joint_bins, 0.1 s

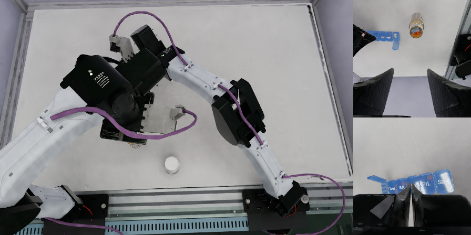R joints 40 146 123 -25 -39 0, 382 163 39, -3 82 -58, 82 -32 -48, 0. L joints -46 94 99 -93 -1 54, 208 134 216, 5 -2 -100, -98 18 -5, 66. Camera 30 1 795, 30 -1 -95, -3 -100 0

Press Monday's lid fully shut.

128 128 128 128 128 128 0 136 131 131 128 129 109 178
